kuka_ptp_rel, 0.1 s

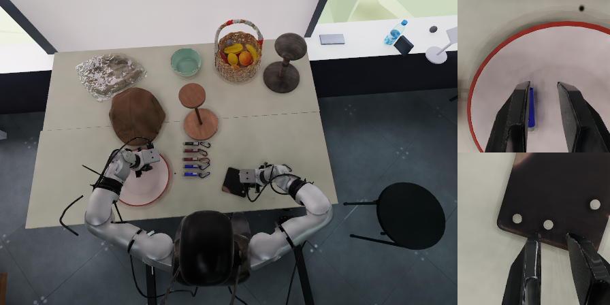R joints -88 -79 105 -13 49 10 39, 237 -128 31, 0 50 -87, 100 -1 -1, 21. L joints -80 81 -81 9 -36 21 -63, 303 248 69, 14 -24 -96, -96 -27 -7, 22. Camera 62 -43 989, 30 -1 -95, -1 -100 1

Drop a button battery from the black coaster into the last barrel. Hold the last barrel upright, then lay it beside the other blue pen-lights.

R: GRIP(22.0)
L: PTP_REL {A1 1.67, A2 -2.72, A3 1.23, A4 6.20, A5 1.15, A6 -2.97, A7 -1.52}
L: GRIP(23.2)
